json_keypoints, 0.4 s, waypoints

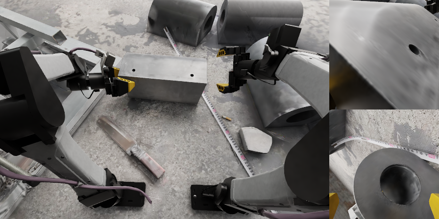R 416 -181 140, 54 50 -68, -74 -11 -67, 94. L 386 161 117, 33 -89 -30, -77 -44 46, 94. Camera 57 4 559, 42 3 -91, 4 -100 -2
{"right": {"points": [351.6, -240.1, 221.3, 458.5, -174.3, 177.8, 374.4, -186.8, 101.8]}, "left": {"points": [346.5, 268.1, 153.8, 342.3, 135.7, 143.5, 430.0, 186.1, 90.9]}}

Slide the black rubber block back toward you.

{"right": {"points": [350.7, -239.7, 220.9, 458.0, -174.5, 177.5, 374.2, -186.6, 101.5]}, "left": {"points": [326.4, 243.5, 155.7, 318.3, 111.0, 158.2, 403.6, 153.6, 95.7]}}
